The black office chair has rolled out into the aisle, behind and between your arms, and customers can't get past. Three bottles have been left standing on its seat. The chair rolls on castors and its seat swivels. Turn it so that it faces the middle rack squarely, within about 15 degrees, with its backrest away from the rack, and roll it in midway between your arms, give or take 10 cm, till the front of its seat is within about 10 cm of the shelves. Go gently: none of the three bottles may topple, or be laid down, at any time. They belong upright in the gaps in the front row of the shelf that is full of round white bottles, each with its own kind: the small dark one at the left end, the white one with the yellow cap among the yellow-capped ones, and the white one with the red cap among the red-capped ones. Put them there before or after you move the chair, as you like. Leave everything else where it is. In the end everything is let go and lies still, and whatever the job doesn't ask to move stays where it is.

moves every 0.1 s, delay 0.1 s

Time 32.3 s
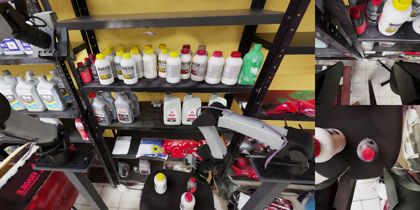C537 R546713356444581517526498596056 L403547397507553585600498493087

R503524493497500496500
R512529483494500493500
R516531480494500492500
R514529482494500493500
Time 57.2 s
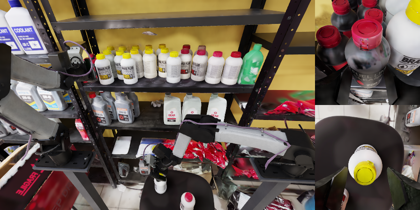C537 R493715358442581504505499600069 L410576427506512599600500494052

R509514495498500495500 L502509504
R509514495498500496500 L502511502
R510513495498500496500 L502513500
R510511495498500495500 L501513499
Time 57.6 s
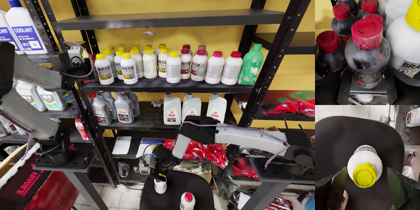C537 R493717358442582504505499600069 L410575428506509599600500494052

R508508496498500496500 L501513498
R507507496499500496500 L501514498
R508507496499500496500 L501514498
R508507496498500496500 L500512498
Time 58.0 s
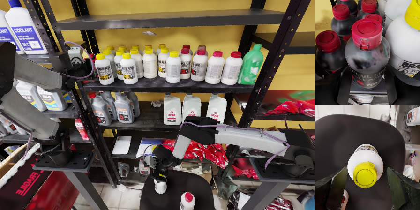C537 R494717358443582504505499600069 L410577428506509599600500494052

R508507496498500496500 L500507499
R506505497499500497500
R505503498
R502501499
